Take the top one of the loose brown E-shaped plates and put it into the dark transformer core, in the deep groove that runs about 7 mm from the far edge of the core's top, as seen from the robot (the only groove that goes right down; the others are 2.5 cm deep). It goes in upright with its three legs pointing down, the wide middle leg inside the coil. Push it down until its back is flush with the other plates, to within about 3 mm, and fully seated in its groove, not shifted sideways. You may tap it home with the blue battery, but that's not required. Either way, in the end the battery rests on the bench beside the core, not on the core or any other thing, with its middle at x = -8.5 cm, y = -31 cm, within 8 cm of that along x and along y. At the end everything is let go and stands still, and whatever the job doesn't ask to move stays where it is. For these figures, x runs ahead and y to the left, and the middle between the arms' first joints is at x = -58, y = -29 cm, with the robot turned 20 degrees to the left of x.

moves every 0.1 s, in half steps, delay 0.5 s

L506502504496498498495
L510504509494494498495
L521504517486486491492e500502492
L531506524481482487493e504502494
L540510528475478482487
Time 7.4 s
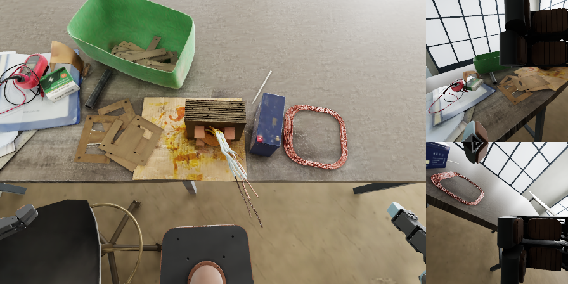C569 R600596251495560580400499494145e598594174 L388600258493541591600499508145e363583192

L550512537469472478489
L556512541467468476486
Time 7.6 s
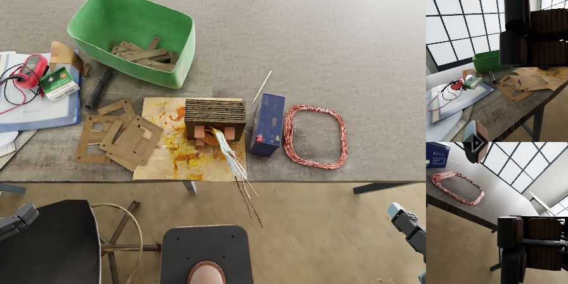C569 R600596251495560580400499494145e598594174 L389600258492542590600498509142e364583192

L558510541467468476489
L558510541467468476485
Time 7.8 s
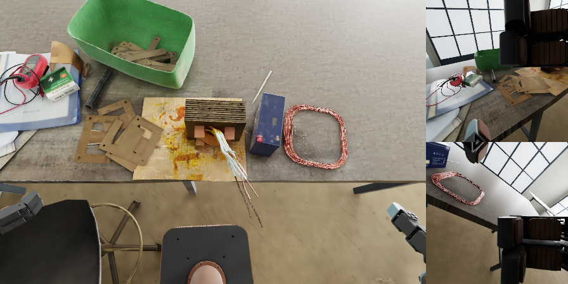C569 R600596251495560580400499494145e598594174 L393601262487553584598492520129e366585192

L558512543465468476488
L558512543465468476484
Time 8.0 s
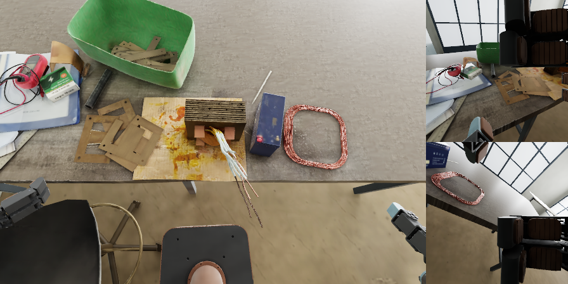C569 R600596251495560580400499494145e598594174 L399602266483565574594487532117e371587193

L558512541467470476489
L558518541469470476487
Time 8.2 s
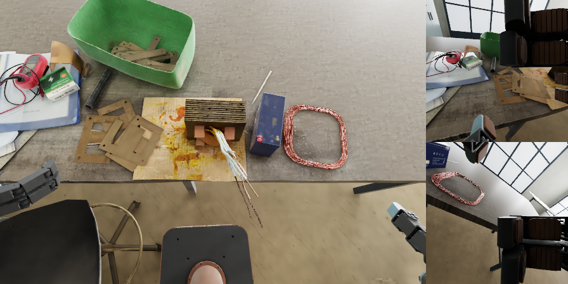C569 R600596251495560580400499494145e598594175 L405604270481576563587483546104e377589194

L558524543467470478491
L560534542467470478489
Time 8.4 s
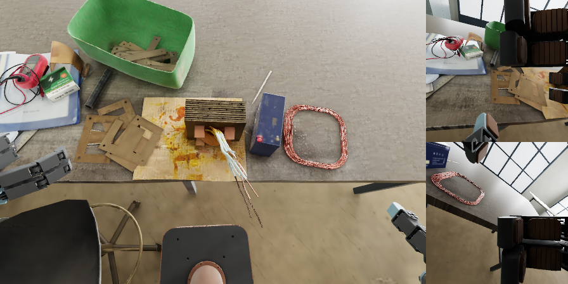C569 R600596251495560580400499494145e598594175 L409605273482583552581483556094e382590195

L560540542471472480492
L560548542473474480491
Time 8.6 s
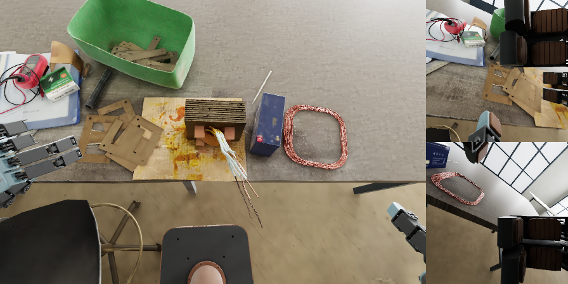C569 R600596251495560580400499494145e598594175 L415606278485591539573484567081e389591196

L558550541473474480495
L548542533477478483494
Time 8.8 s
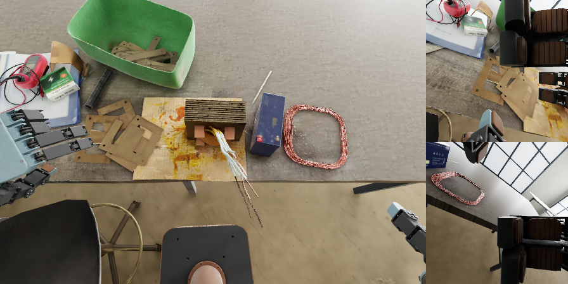C569 R600596251495560580400499494145e598594175 L421609282489596525563487577071e396592197

L540534528481484487500
L527522520486490491500
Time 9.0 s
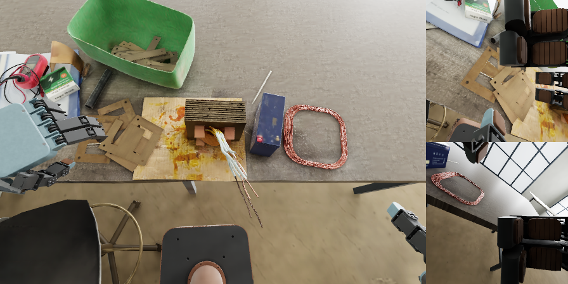C569 R600596251495560580400499494145e598594175 L428614287495599513553492584063e403592198

L515512513492492496500
L506506506
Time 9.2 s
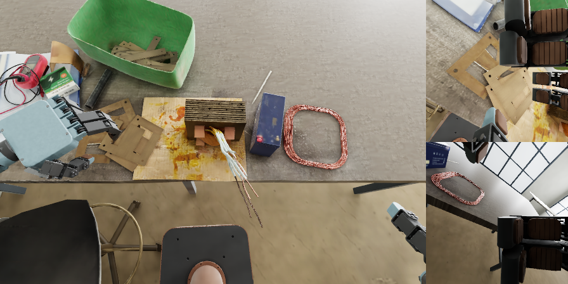C569 R600596251495560580400499494145e598594175 L435620292504600500542498591056e410591199

hold
hold
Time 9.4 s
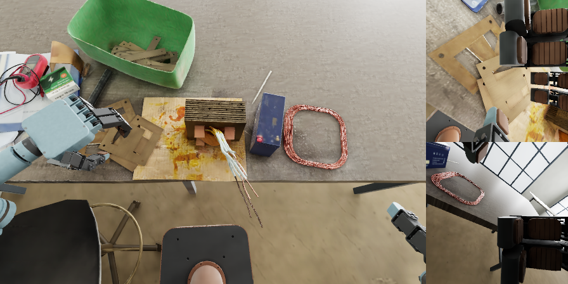C569 R600596251495560580400499494145e598594175 L438623294508600495538502593052e413590200

hold
hold
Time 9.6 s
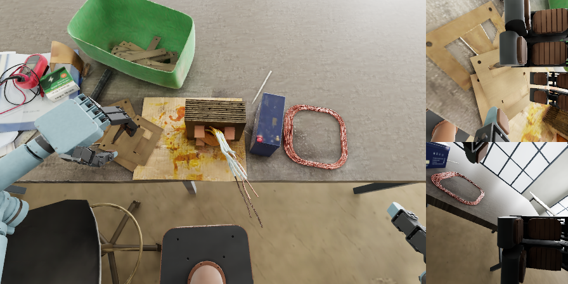C569 R600596251495560580400499494145e598594175 L440625295510599492535504593052e415589200

hold
hold
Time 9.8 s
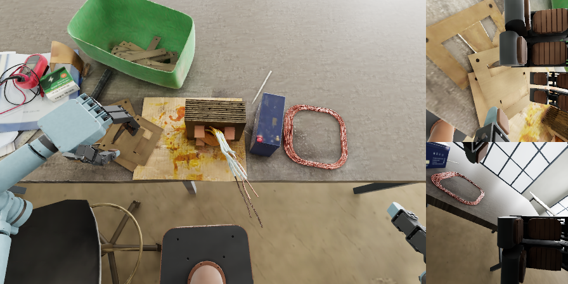C569 R600596251495560580400499494145e598594175 L441625295510599492535504594052e415589200

L496510500
L494520502
L492530502
L490538503
L492532502
L498522500
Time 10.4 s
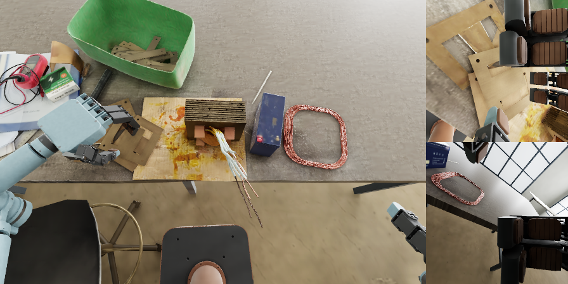C569 R600596251495560580400499494145e598594175 L441627295510599492535504594052e415589201

L500518500
L500514500
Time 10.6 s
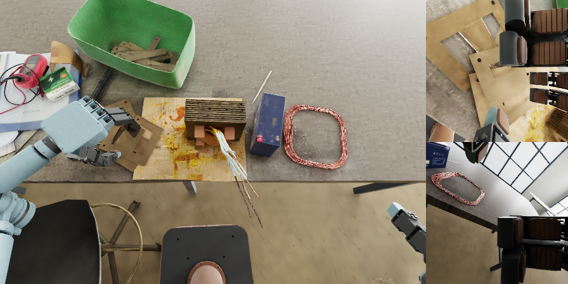C569 R600596251495560580400499494145e598594175 L440629296510599492535504594052e414589201

L500508496
L501504490
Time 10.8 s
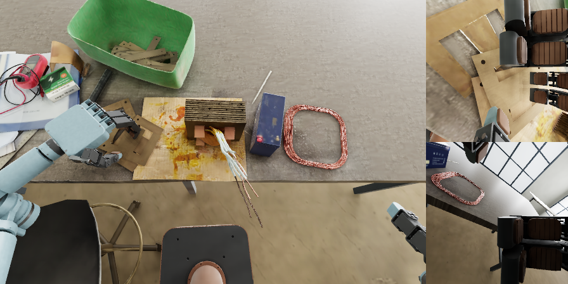C569 R600596251495560580400499494145e598594175 L439633296510599492535504594052e413588202

L501502480500496500500
L502502470500494500500
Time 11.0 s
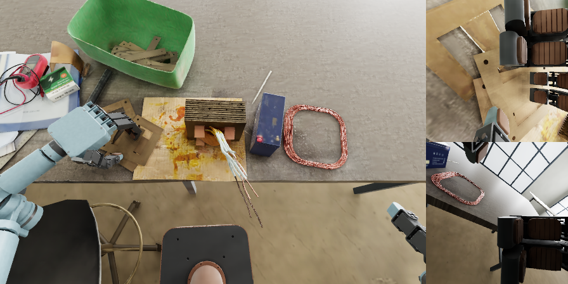C569 R600596251495560580400499494145e598594175 L439635296510599492535504594052e413588203

L502504464500494500500
L502504466500494500500
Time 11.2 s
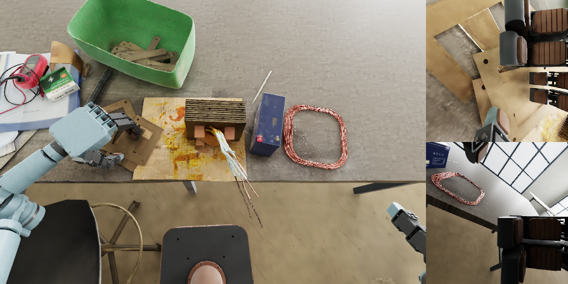C569 R600596251495560580400499494145e598594175 L439635296510599492535504594052e413588203

L504504464500494500500
L504504464
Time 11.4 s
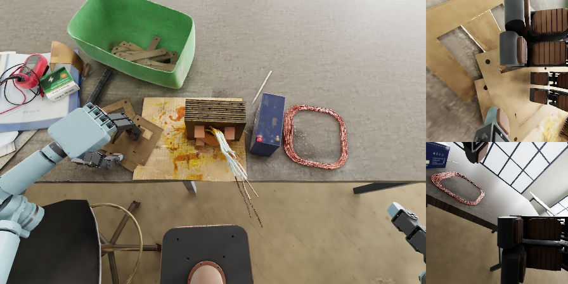C569 R600596251495560580400499494145e598594175 L439635294510599493533503594053e414589200

L502504464498496500500
L502504464498494500500
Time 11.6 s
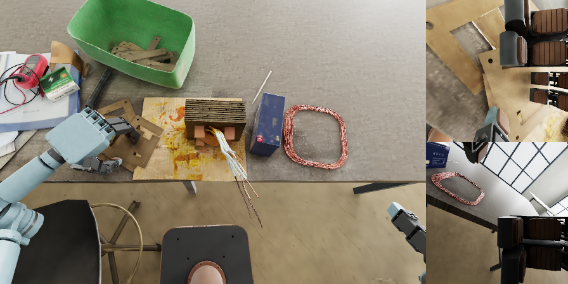C569 R600596251495560580400499494145e598594175 L439635290510599494531503595053e416591196

L502504464500494500500
L502504464500494500500
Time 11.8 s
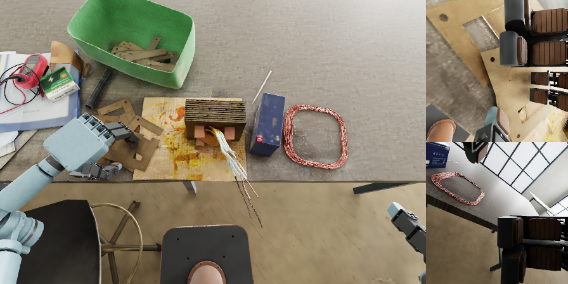C569 R600596251495560580400499494145e598594175 L439635287510599494529503596054e419592191

L504504470
L503504478498496500500
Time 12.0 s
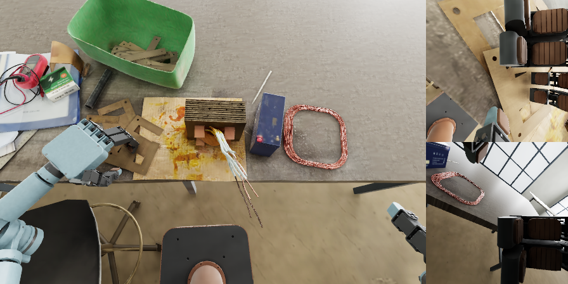C569 R600596251495560580400499494145e598594175 L439635284511599494528503596054e420592188

L501504488
L500502496
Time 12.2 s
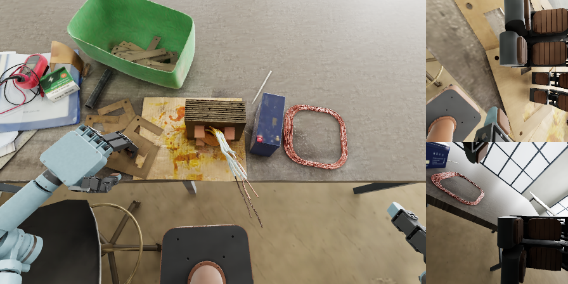C569 R600596251495560580400499494145e598594175 L439635280511599495525503597054e423593183

hold
hold
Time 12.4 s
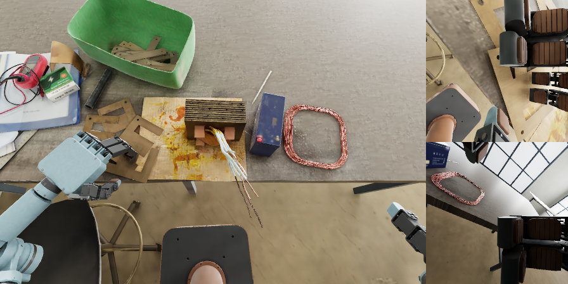C569 R600596251495560580400499494145e598594175 L440635277511599495524503597054e424592181

L500502494
L501502488
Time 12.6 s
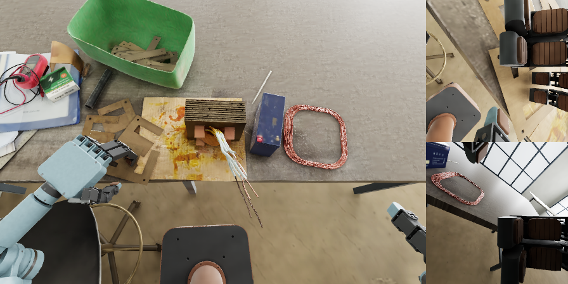C569 R600596251495560580400499494145e598594175 L440635276511599494523503597054e425592180

L501502480
L500502474
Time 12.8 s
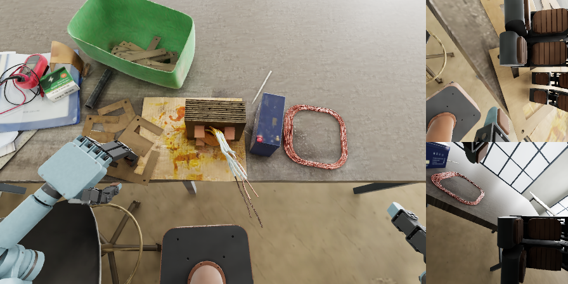C569 R600596251495560580400499494145e598594175 L440635276511599494523503597054e425592179

L500502474
L501502476
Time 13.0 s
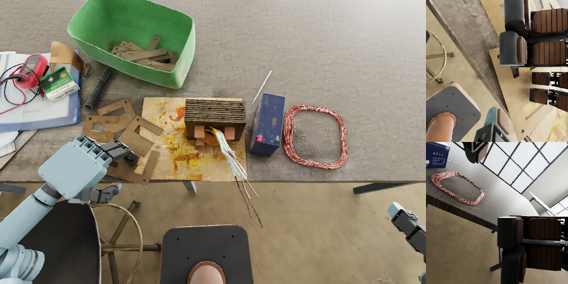C569 R600596251495560580400499494145e598594175 L440635276511599494523503597054e425592179

L501494484
L500486492
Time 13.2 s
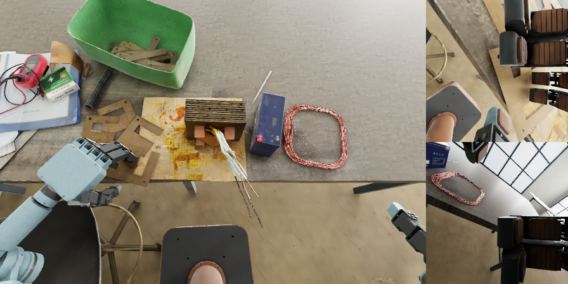C569 R600596251495560580400499494145e598594175 L440635274511599494523503597054e426592177

L498484496508500500500
L498484498518500501500
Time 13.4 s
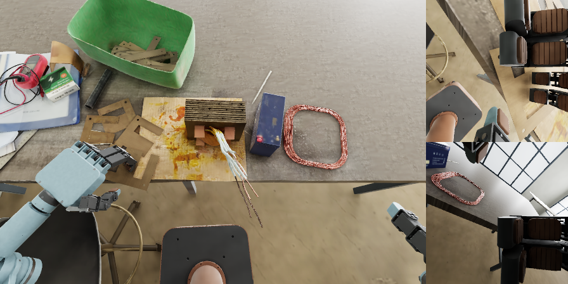C569 R600596251495560580400499494145e598594175 L440635271511599494523503597054e426592175

L498492498524500499506
L496500496530500498506
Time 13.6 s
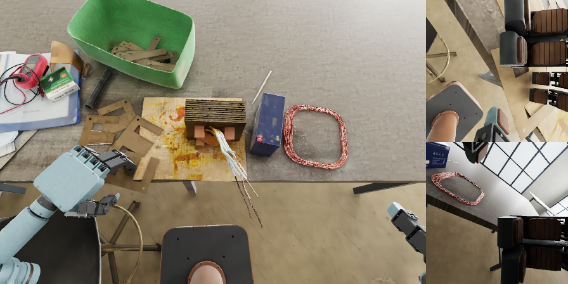C569 R600596251495560580400499494145e598594175 L440634269511599494523504597053e427592173

L496502496532500498509
L496502496530500498507
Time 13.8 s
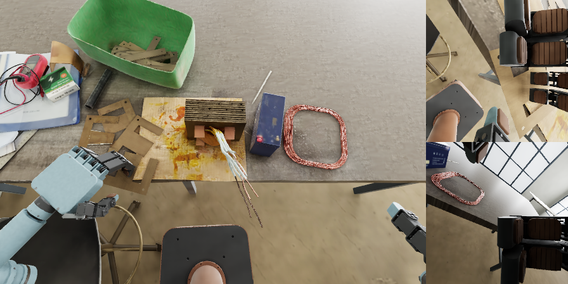C569 R600596251495560580400499494145e598594175 L440633269510599496523501597053e427592172

L496502498530502498509
L496502498530502498507
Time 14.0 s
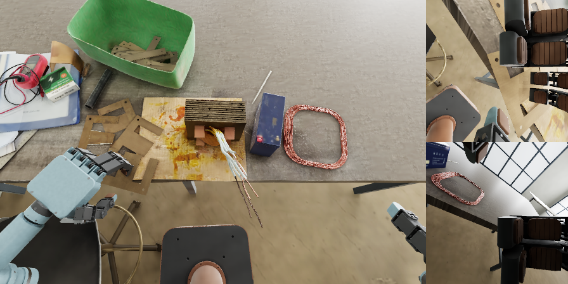C569 R600596251495560580400499494145e598594175 L439632269510599506523492597054e427592172

L498514500522500499506
L498526502512500499500
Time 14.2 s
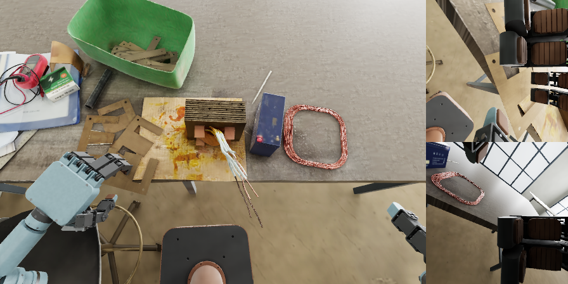C569 R600596251495560580400499494145e598594175 L439632268510598519522479595059e426592172

L500522504
L500520504
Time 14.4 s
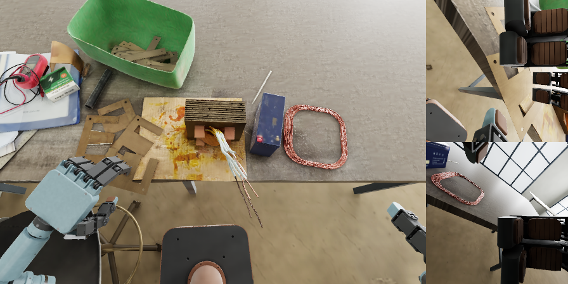C569 R600596251495560580400499494145e598594175 L439633268511595530523468592064e424593173

L500510502
hold
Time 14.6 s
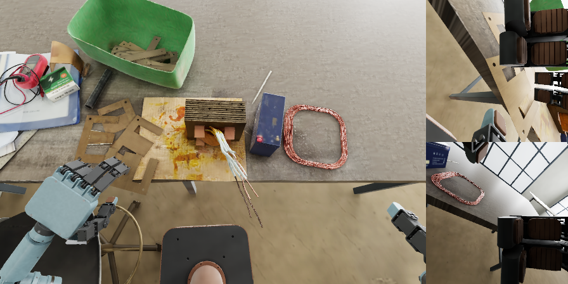C569 R600596251495560580400499494145e598594175 L438634268510592539522460589067e422594175

hold
hold
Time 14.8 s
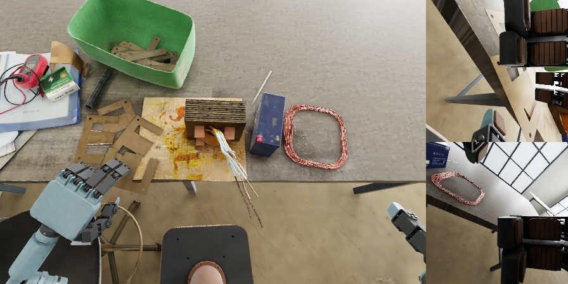C569 R600596251495560580400499494145e598594175 L438637268511591541522458588068e419594178

hold
L502502506
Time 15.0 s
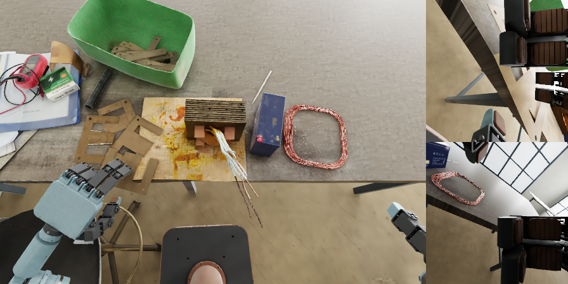C569 R600596251495560580400499494145e598594175 L438638268511591541522458588068e419594178

L503502512500498500500
L505500520
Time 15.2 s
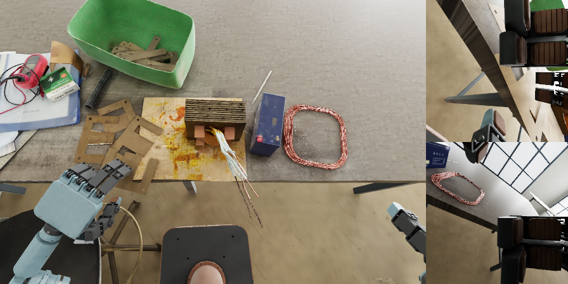C569 R600596251495560580400499494145e598594175 L438638268511591541522458588068e419594179

L506500526500498500500
L505500518
L505500516
L505500520
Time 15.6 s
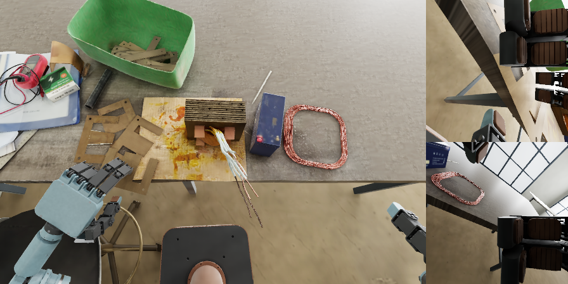C569 R600596251495560580400499494145e598594175 L438638269511591541522458588068e419594180

L505492516500500500494
L506488508500500500494
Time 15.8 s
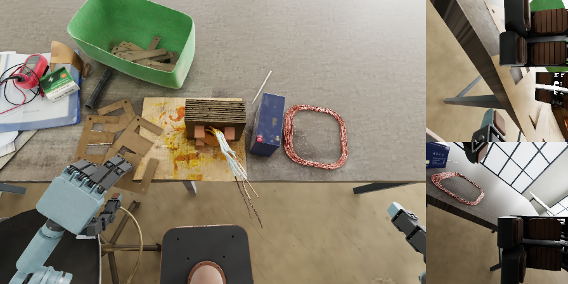C569 R600596251495560580400499494145e598594175 L438638272510591541521458588068e419594181

L504484500500500500486
L504478496500500500491
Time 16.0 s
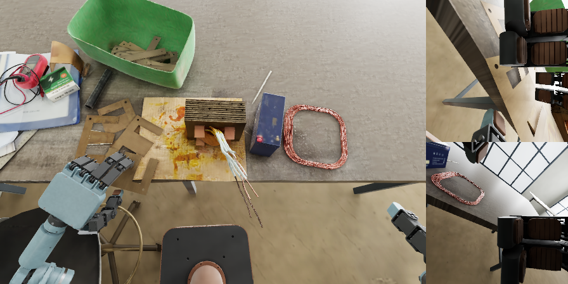C569 R600596251495560580400499494145e598594175 L439638274510591541521458588068e419594183

L506478496500498500484
L506478496500500500485
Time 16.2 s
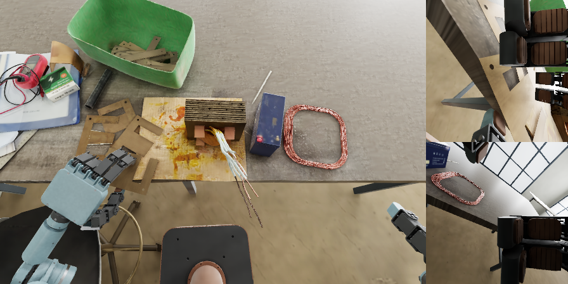C569 R600596251495560580400499494145e598594175 L439637276510591541521458588068e419593184

L508482498500500500473
L510488503500500500477
